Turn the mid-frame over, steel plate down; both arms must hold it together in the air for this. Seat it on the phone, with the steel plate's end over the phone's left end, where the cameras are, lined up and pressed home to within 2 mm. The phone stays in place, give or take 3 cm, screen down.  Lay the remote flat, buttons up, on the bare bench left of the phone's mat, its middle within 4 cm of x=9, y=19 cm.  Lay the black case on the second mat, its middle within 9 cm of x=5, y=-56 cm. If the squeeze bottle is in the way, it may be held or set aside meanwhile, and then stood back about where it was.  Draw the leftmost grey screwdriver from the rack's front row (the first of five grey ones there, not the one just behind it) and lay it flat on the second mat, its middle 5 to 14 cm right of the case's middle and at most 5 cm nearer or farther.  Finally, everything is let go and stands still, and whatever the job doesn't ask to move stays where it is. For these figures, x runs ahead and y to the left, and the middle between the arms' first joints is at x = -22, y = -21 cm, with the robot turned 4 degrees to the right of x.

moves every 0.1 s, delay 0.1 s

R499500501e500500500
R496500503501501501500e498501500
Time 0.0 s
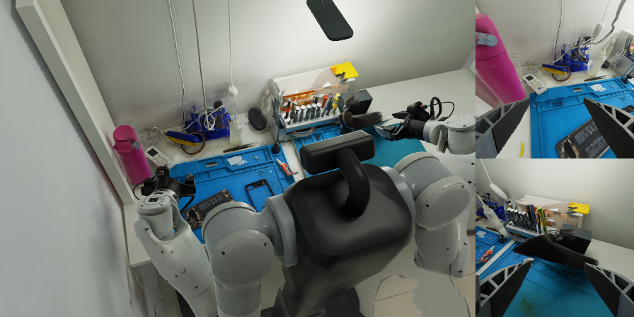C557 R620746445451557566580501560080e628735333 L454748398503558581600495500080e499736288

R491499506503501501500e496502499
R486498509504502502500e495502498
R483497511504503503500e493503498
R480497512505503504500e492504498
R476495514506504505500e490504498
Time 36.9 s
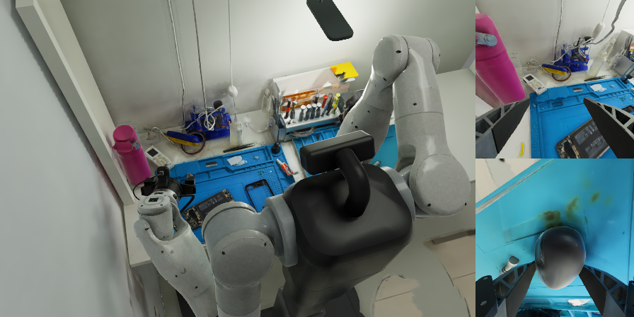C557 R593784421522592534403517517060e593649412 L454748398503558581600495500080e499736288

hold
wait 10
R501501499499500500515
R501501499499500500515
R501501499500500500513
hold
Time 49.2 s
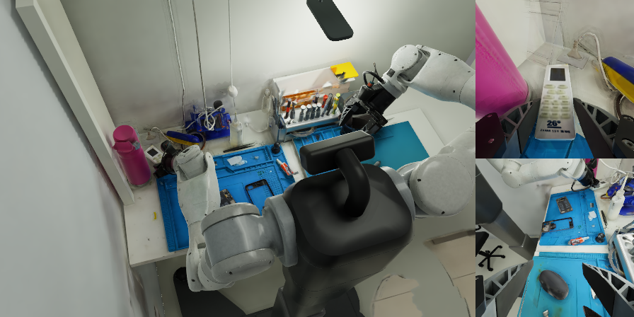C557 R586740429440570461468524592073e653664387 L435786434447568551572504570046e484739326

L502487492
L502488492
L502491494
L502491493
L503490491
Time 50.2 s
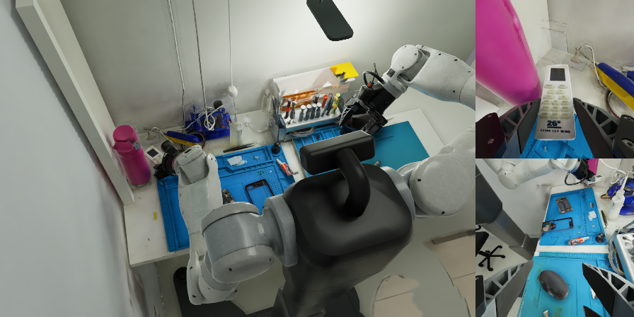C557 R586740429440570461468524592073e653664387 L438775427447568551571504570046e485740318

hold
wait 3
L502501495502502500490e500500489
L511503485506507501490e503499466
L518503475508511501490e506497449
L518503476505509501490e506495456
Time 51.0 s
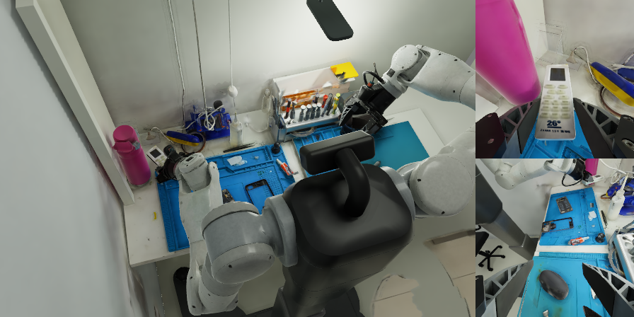C557 R586740429440570461468524592073e653664387 L441775424450564559576500565046e485740311

L508501486502504501490e503497479
L502500496
hold
hold
hold
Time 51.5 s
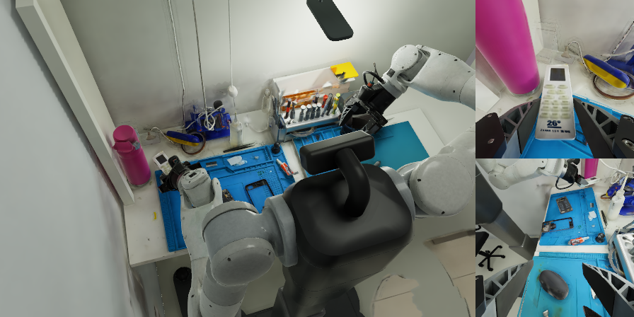C557 R586740429440570461468524592073e653664387 L445775419453562563580499560046e487739300

hold
L499502496500500499490e503500496
L499508484502499497490e511498484
L498515465505498495490e523494467
L495519446505498495490e532487452
L489518429503497497490e537478445
L486511419502498500490e538470443
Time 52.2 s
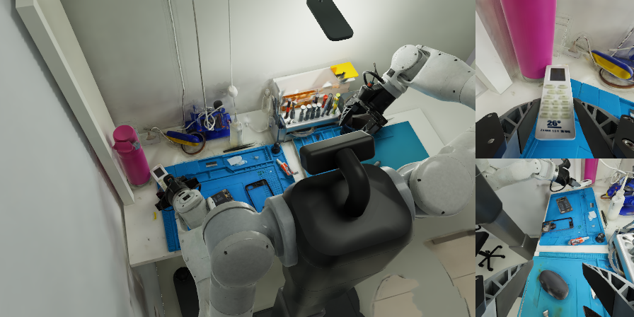C557 R586740429440570461468524592073e653664387 L443779404456559568579490560046e496735287

L486505416499500503490e537463446
L488500421497502505490e533461455
L493496436496503506490e526465466
L496497458496502504490e516476480
L499499482e507490492
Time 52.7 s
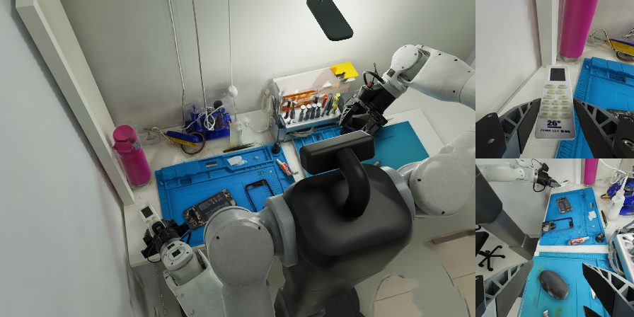C557 R586740429440570461468524592073e653664387 L437779370455556569582496557046e510720266

L500500495
hold
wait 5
L495511498e497504503
L486530495e489510507
L483535493e486511508
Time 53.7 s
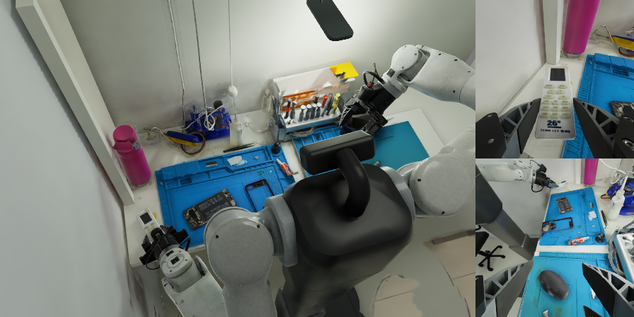C557 R586740429440570461468524592073e653664387 L436782367454556569582497557046e511718264

L490520496e492507505
L496505500
hold
hold
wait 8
L501501499500500500514
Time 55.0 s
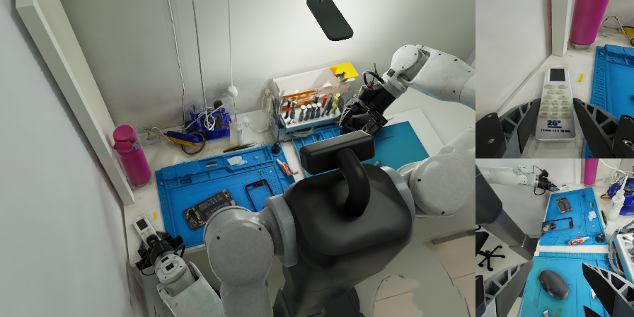C557 R586740429440570461468524592073e653664387 L432789366454556569582497557045e508721266

L501501499500500500514
L500501499500500500512
L500497502
L500497502
L500498502
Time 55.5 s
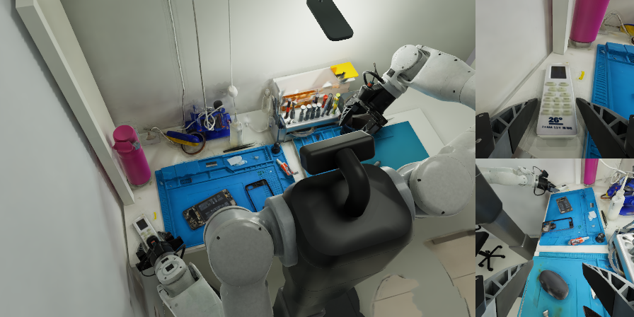C557 R586740429440570461468524592073e653664387 L432790365454557568582497557058e508721266

hold
L501493501
L502488501
L501485500
L500485499
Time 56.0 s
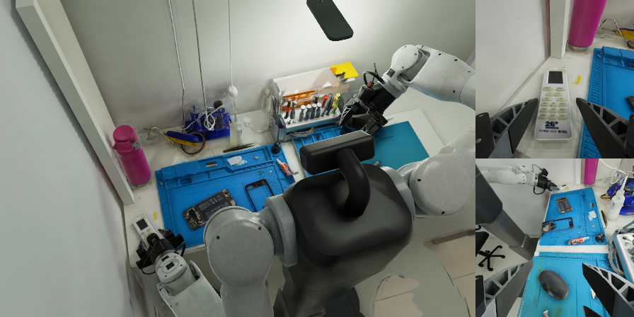C557 R586740429440570461468524592073e653664387 L433786366455557569582497557058e509720265

L499490499
L500490499
L500488499
L500485500
L500485499
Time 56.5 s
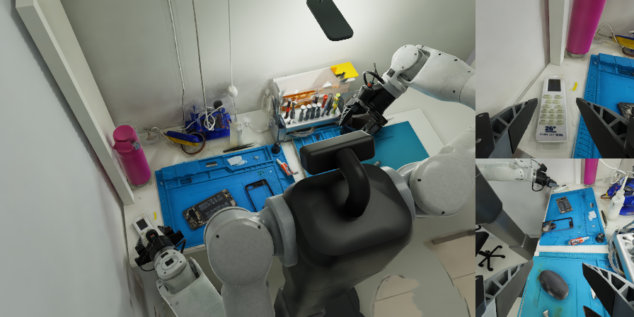C557 R586740429440570461468524592073e653664387 L434780366455557569582497557058e510718264

L500489499
L499496499
hold
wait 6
L504499505500502500500e499502501
L514498521501507500500e495506504
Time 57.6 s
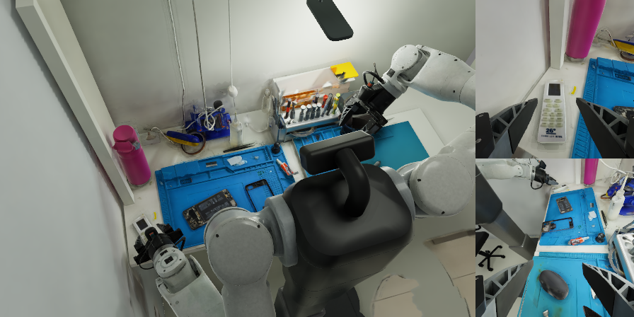C557 R586740429440570461468524592073e653664387 L434777366455557569582497557058e510718264

L530496543502515500500e489512509
L547492561503523500500e482517514
L561488571503530501500e477520519
L574485574503535503500e472523524
L583482570502538505500e468523529
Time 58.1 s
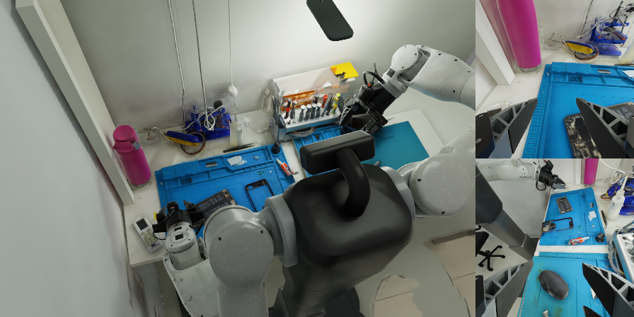C557 R586740429440570461468524592073e653664387 L455774391482555582597497523058e503724270

L589483560500540508500e465522533
L587485546498540511500e463519536
L582490531496540514500e461515539
L570495517494538518500e460511541
L554501505493535521500e460506541
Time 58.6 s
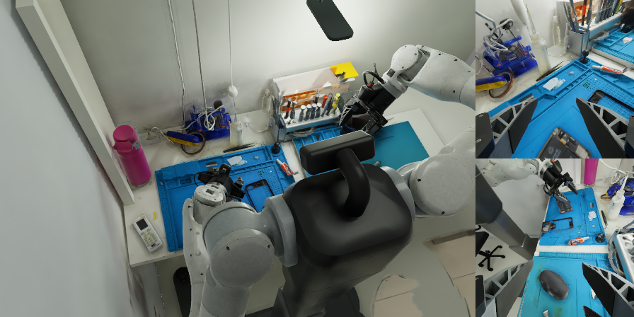C557 R586740429440570461468524592073e653664387 L498770413528562573588514454058e485733287

L537506497492530522500e461500540
L520510491491525524500e462496538
L505511489491521524500e465492536
L493510488491516523500e469490532
L484508489492512522500e473488528
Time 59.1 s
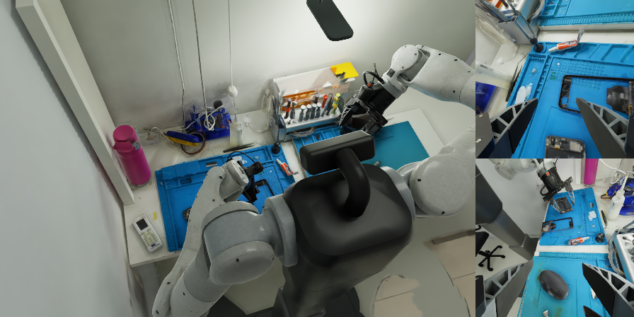C557 R586740429440570461468524592073e653664387 L510775409526584547547531418058e467733305

L481506491494509519500e477488523
L481504493495506516500e481489517
L484503494496503512500e486491513
L490501497498502506500e491494507
L495500498e496497502
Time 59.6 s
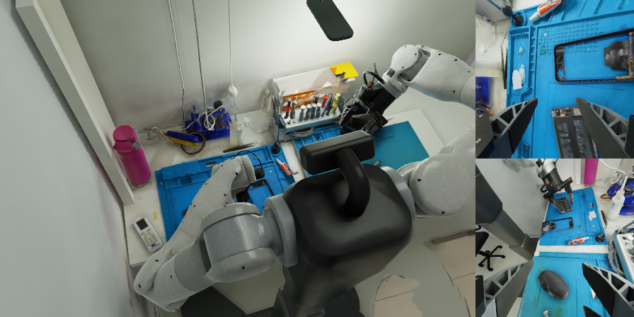C557 R586740429440570461468524592073e653664387 L501777405506593537529533410058e458728315

L498500499
hold
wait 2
L502500500500502501500e499499503
L511498503500507501500e498498509
L522495506501514500500e496497517
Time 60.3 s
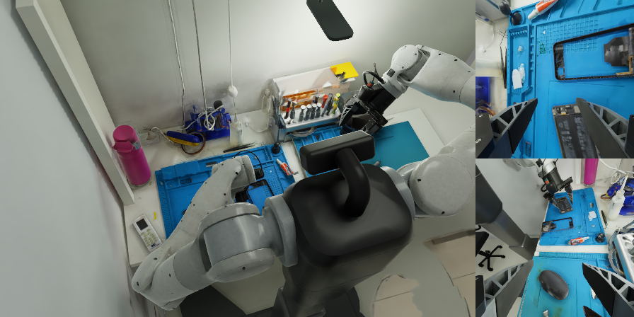C557 R586740429440570461468524592073e653664387 L501777405506593536526533409058e457727317

L532492508501520500500e495495524
L537491507501525502500e493491531
L540491504501529503500e492487536
L538492500501533505500e491483539
L533495496500534507500e490478540
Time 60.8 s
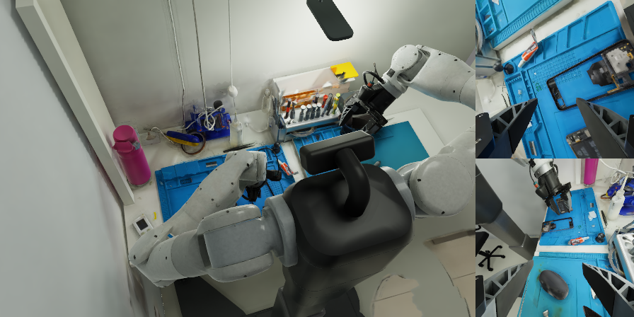C557 R586740429440570461468524592073e653664387 L519774407518593531485534407058e454722330

L525498492499534508500e490473541
L514501488498534510500e490469538
L502503487497532511500e491466535
L492505486495530512500e492464532
L483505487495526513500e493464528
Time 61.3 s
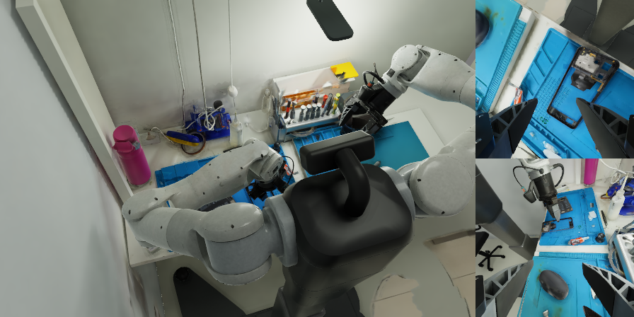C557 R586740429440570461468524592073e653664387 L528774400518597514430523433058e449709348

L477505488495522512500e494465523
L474504490495518511500e495468517
L474503493495513510500e497473513
L479502495496509507500e498479509
L487501497498506504500e499487505
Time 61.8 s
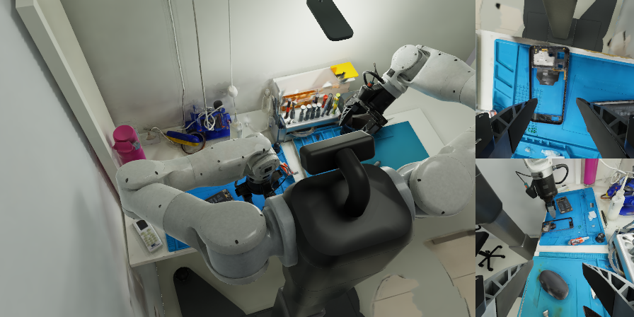C557 R586740429440570461468524592073e653664387 L517776394503600501409503459058e447694357

L494500499500502502500e500495502
hold
hold
hold
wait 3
L500506501500500500464
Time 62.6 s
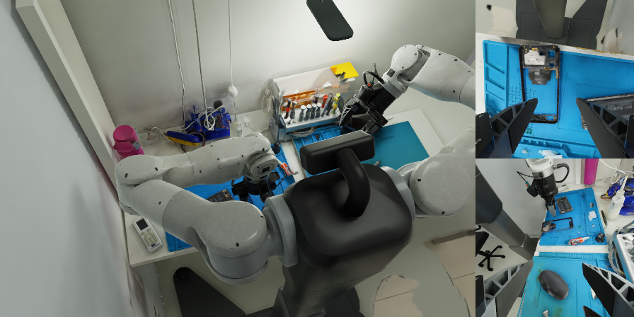C557 R586740429440570461468524592073e653664387 L514776394500600500408500462058e446691358

L499511501499501500464
L500510500499501500477
L501510500500500500495e503496506
L501511500e503495506
L499510501
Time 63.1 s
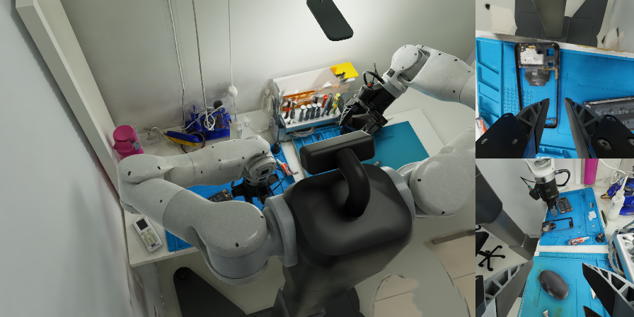C557 R586740429440570461468524592073e653664387 L514781394500600500408500462022e447691359

L500506501
L501506500
L502507500
L502508499
L502508499e503498504
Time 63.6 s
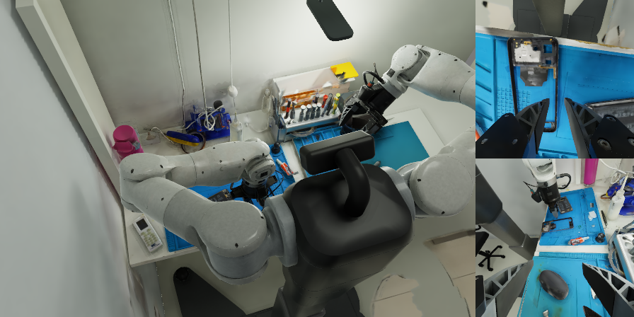C557 R586740429440570461468524592073e653664387 L513784395499600500408500462022e448691360

L501505499e502496504
L500504501
L501504501
L502505500
L502506499
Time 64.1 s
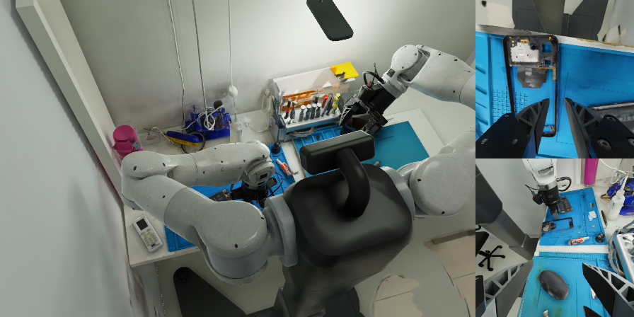C557 R586740429440570461468524592073e653664387 L513786395499600500408500462022e448691361

L502506499
L501505499
L502505500
L502505500
L502505499
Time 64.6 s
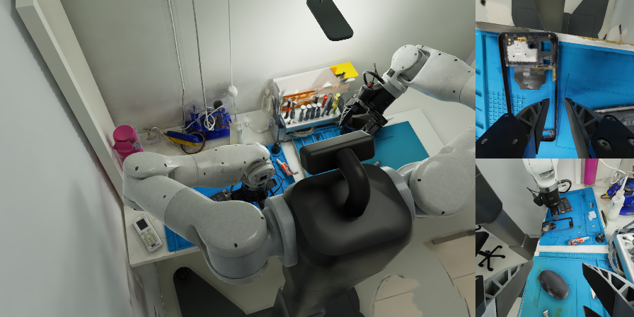C557 R586740429440570461468524592073e653664387 L513789395499600500408500462022e449692361

L502506499
L502506499
L502505499
L502503499500501499478
L502502499500501499478
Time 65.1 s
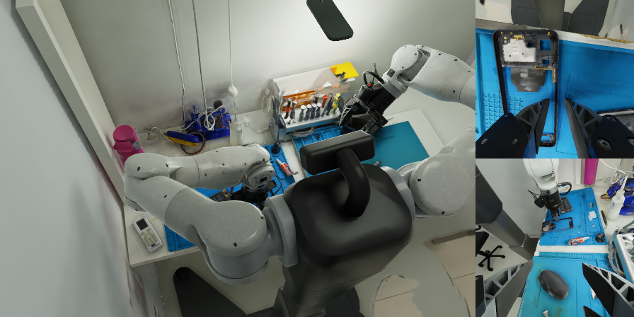C557 R586740429440570461468524592073e653664387 L513791395500600500407500462016e449693361

L501501499499501500491
hold
hold
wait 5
L501495499
L501489499
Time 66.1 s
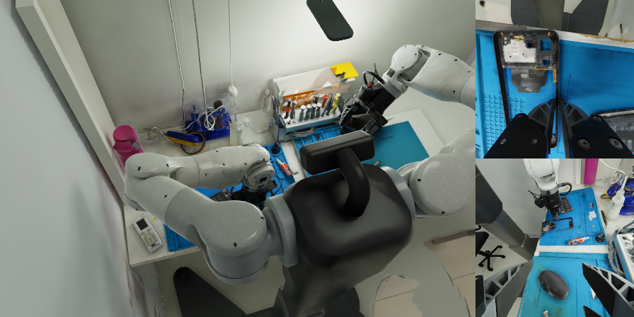C557 R586740429440570461468524592073e653664387 L513791394500600500407499463004e449692362

L501484501
L500487503
L500488502
L500486501
L500484502
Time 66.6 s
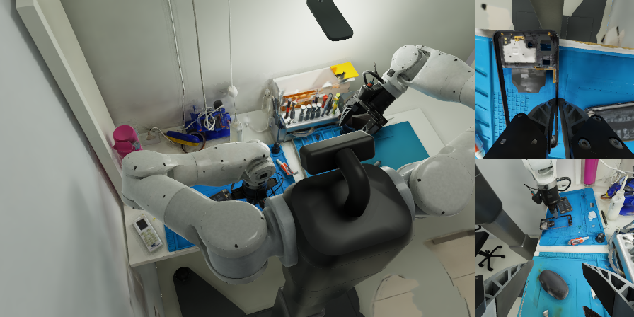C557 R586740429440570461468524592073e653664387 L514785394499600499407499463004e448690361

L500487503
L500493502
L500498501
hold
hold
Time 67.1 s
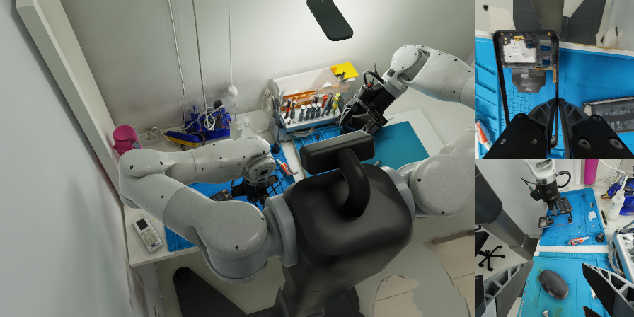C557 R586740429440570461468524592073e653664387 L514781394500600499407499463004e448689361

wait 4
L503499501500498499497e500501499
L511498499499495496497e501505499
L521497496496491492497e502512498
L531495494493487489497e504518496
L539492494491483486497e506523495
L546487492488479483497e508528493
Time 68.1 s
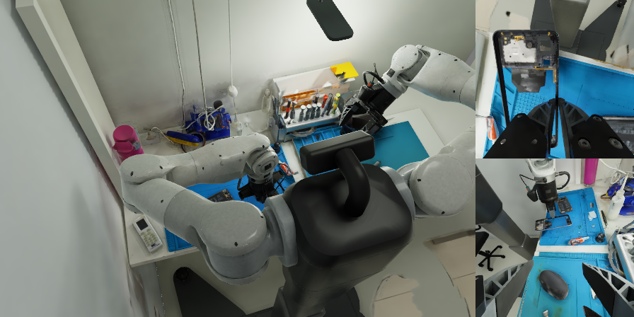C557 R586740429440570461468524592073e653664387 L523779393512599494415507448004e448694359

L549482493484476481497e509531490
L550476494481474480497e511534488
L548470496479473478497e512535484
L543465499476472477497e512535479
L535461503473472476497e513535476
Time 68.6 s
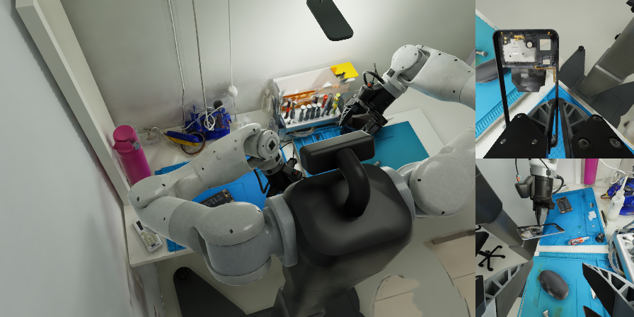C557 R586740429440570461468524592073e653664387 L547767389552583478451508413004e453709353

L526457507471473475497e514533473
L515457511469473475497e514531471
L504458514469475475497e514528469
L493461516470477476497e514525468
L483465517472479477497e514522468
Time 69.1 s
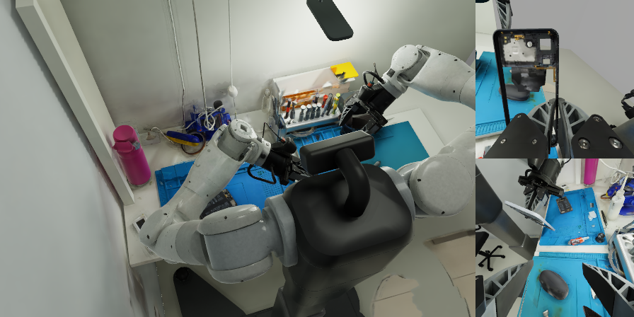C557 R586740429440570461468524592073e653664387 L556744394590538479491468406004e459724339

L476470517475482477497e513518469
L472476515478484479497e512515471
L471482513481486482497e511511474
L474486509485489485497e509508478
L479491506489492489497e507506484
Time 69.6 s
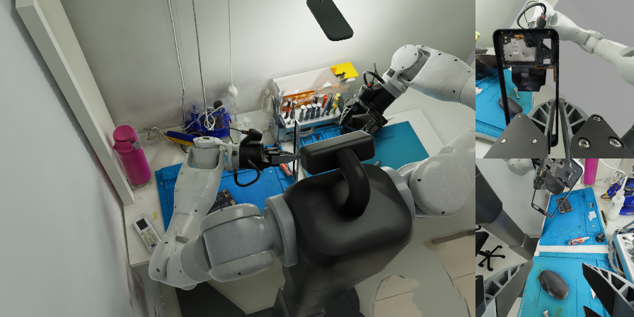C557 R586740429440570461468524592073e653664387 L543730402600498500499434425004e464731326

L487496504493496493497e504503491
L495499501497498497497e502502497
hold
hold
hold
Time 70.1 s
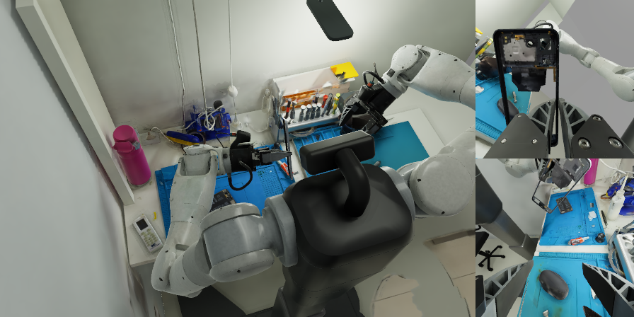C557 R586740429440570461468524592073e653664387 L538728403599491506497428430004e466733322

hold
R498501499499500501500e499501501
R492503495498500503500e499503501
R484505489496501507500e499507502
R477506482493501510500e499510502
R472508477491502512500e499514502
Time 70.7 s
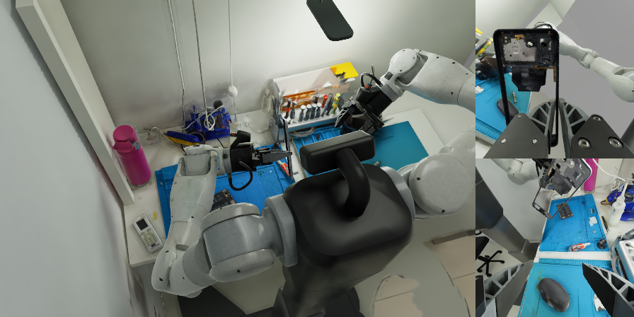C557 R581740427435564459467524591073e652666387 L538728403599490506497428430004e466733322

R468509474489503515500e499517502
R466508471487505516500e500520501
R466507471486507517500e500521499
R467503472484509518500e501522497
R470502475483512517500e502523495
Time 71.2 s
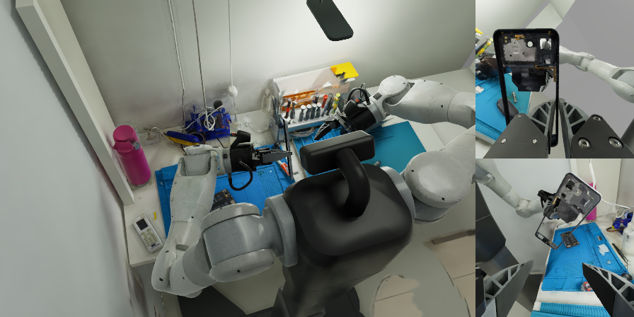C557 R563741416416533457467531589073e652674388 L538728403599490506497428430004e466733321

R473502480482514516500e503523493
R479502484481516515500e503523491
R484503490481517514500e504522489
R489505494482518512500e504520488
R493508498482519510500e504518487
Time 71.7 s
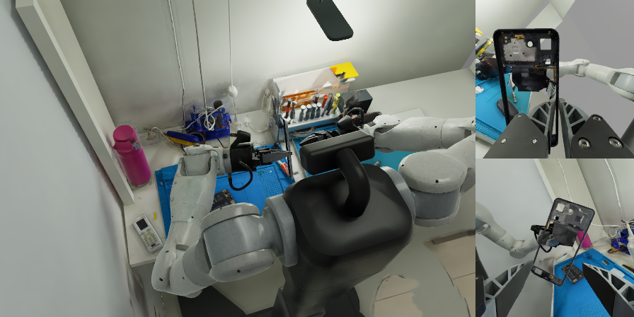C557 R551738411402496479480548586073e653685384 L538728403599490506497428430004e466733321

R498510499483518508500e504515487
R502512501484516506500e504512488
R504513502486514504500e504510489
R505512503489512502500e504508490
R505510501491509501500e503505492
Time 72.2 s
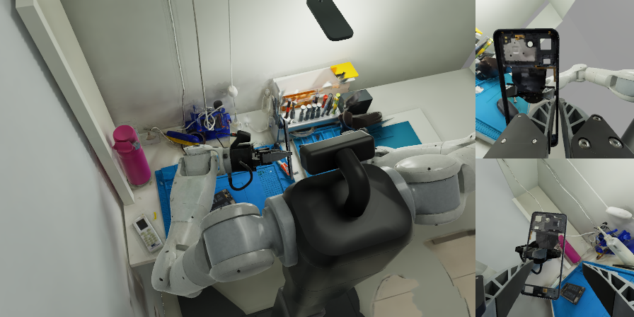C557 R550742414402482512497567574073e655691379 L538728403599490506497428430004e466733321

R504507500494506501500e502503495
R501503499498502501500e501502498
hold
hold
hold
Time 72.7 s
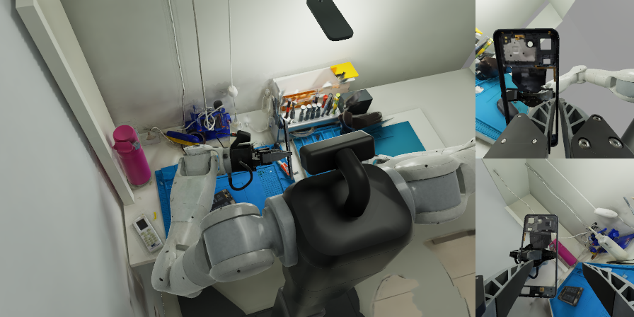C557 R551744414404482520501571570073e656693377 L538728403599490506497428430004e466733321

hold
R496500499500500499460
R493501498499501498460
R491500498499501499462
R491500498500500499481
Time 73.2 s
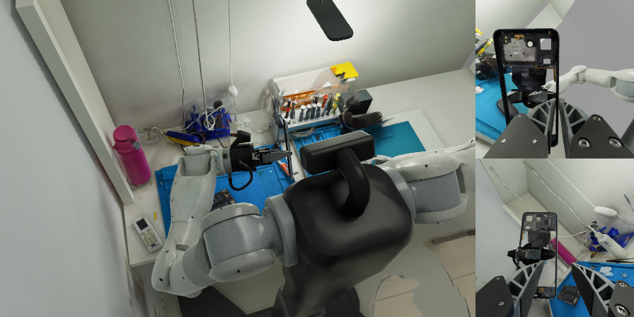C557 R549744414404484521503572569036e656693377 L538728403599490506497428430004e466733321

R492501498500500499492
R493500499
R493500499
R493500499
R494500499
